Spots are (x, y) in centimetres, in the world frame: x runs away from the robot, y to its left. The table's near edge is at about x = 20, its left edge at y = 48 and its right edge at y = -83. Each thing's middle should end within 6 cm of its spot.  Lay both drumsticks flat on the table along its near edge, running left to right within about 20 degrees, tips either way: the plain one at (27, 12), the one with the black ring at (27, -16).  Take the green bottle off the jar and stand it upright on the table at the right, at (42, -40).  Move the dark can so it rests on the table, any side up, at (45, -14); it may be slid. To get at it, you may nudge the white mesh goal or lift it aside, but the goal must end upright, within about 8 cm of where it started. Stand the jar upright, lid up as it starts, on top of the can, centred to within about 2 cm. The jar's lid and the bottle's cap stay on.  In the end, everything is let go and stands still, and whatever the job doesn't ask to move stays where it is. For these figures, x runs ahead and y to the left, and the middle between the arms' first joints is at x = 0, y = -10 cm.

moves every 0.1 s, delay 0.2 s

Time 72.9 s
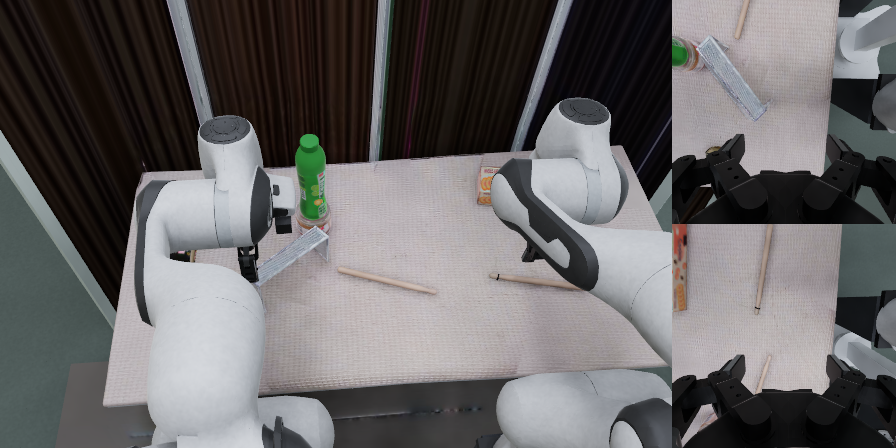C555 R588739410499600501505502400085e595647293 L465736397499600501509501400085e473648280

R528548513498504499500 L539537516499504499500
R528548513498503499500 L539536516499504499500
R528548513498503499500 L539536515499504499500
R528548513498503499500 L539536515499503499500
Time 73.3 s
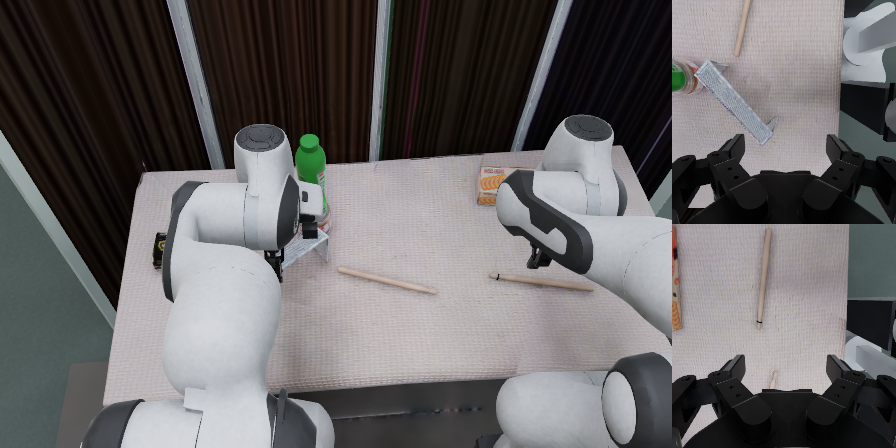C555 R596753415499600501498501400085e595644304 L477747403499600500502500400085e472644290

R528548513498503499500 L539536516499503499500
R528548513498502499500 L539535516499503499500
R528548513498502499500 L540534517499504499500
R528548513498502499500 L541533518499504499500
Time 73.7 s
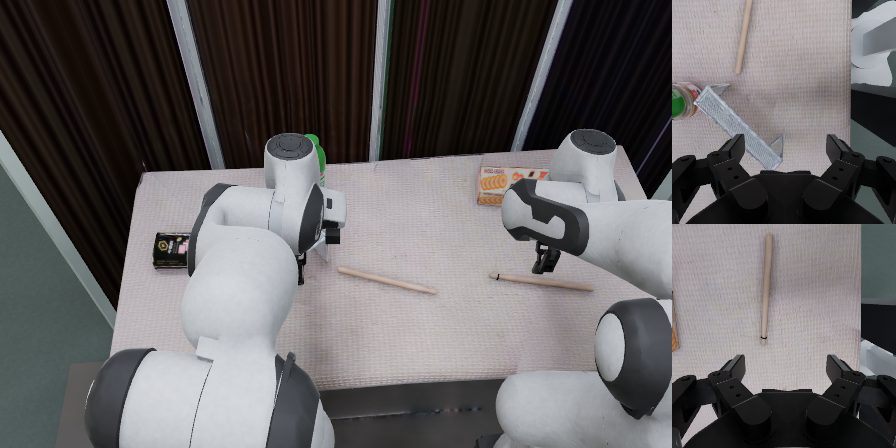C555 R602763418499600501494501400085e595641315 L485755406499600501498501400085e472642299

R528548514498503499500 L541533519499503499500
R529548515498503499500 L541534519499503499500
R529548516498503499500 L541534519499503499500
R528548517498503499500 L540535520499504500500
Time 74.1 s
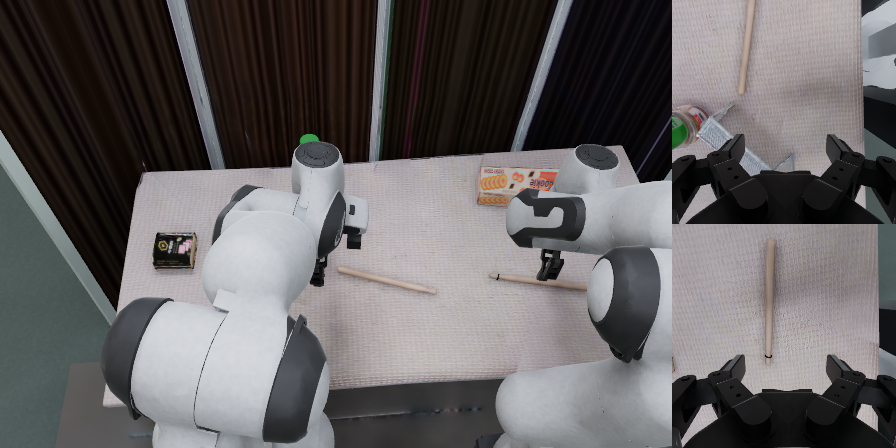C555 R609776421500600502490501401085e596641329 L495763411500600501492501400085e473641310

R528548517498503500500 L540535520499504500500
R527549518498503500500 L539535520499504500500
R521537514 L539536520499504500500
R514526510 L539536520499504500500
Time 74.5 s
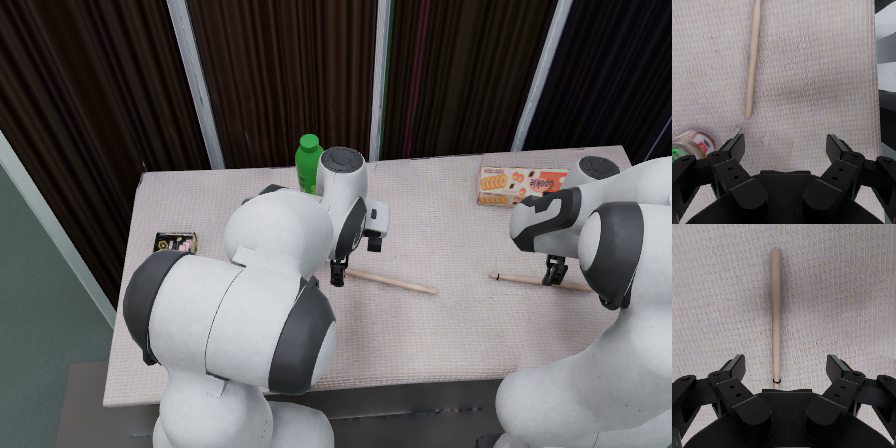C555 R616787425500600501486501401085e598643343 L506772416500600501488501401085e475642323

R508515506 L539536520499505500500
R504508504 L540536520499505500500
R503504503 L538535519499504500500
R502504501 L535532517499503500500
